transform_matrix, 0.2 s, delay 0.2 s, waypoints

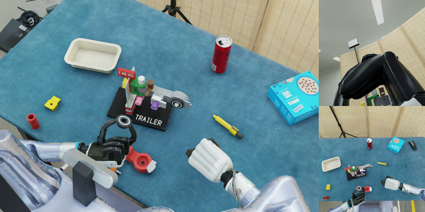R 358 -138 121, 22 26 -94, -6 96 26, 47, tips -26 90 120, -43 125 141, -31 76 72, -48 78 65, -63 79 55. L 274 81 220, 76 3 65, 30 -91 -30, 35, tips 10 93 117, 31 120 140, 28 79 84, 44 75 72, 59 76 62. Camera -125 -304 1135, 46 31 -83, 55 -83 0
right matrix: -0.973 -0.064 0.223 0.358 -0.003 0.964 0.264 -0.138 -0.232 0.256 -0.938 0.121; gripper: 0.047; thumb: -0.026 0.090 0.120; index: -0.043 0.125 0.141; middle: -0.031 0.076 0.072; ring: -0.048 0.078 0.065; little: -0.063 0.079 0.055
left matrix: -0.584 0.297 0.755 0.274 -0.420 -0.907 0.031 0.081 0.694 -0.299 0.654 0.220; gripper: 0.035; thumb: 0.010 0.093 0.117; index: 0.031 0.120 0.140; middle: 0.028 0.079 0.084; ring: 0.044 0.075 0.072; little: 0.059 0.076 0.062

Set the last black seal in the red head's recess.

right matrix: -0.984 0.159 -0.084 0.333 0.095 0.857 0.506 -0.101 0.153 0.490 -0.858 0.130; gripper: 0.056; thumb: -0.026 0.090 0.119
left matrix: -0.784 0.335 0.522 0.270 -0.541 -0.781 -0.312 0.041 0.303 -0.527 0.794 0.196; gripper: 0.000
